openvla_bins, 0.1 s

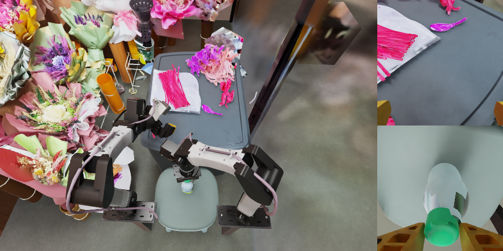R -8 217 877, -1 55 84, 98 -15 11, 29. L -99 -25 918, 62 -12 78, 65 63 -42, 93. Camera 916, 1 -54 -84

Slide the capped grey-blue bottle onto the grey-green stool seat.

128 128 128 128 128 128 50 128 128 128 128 128 128 249
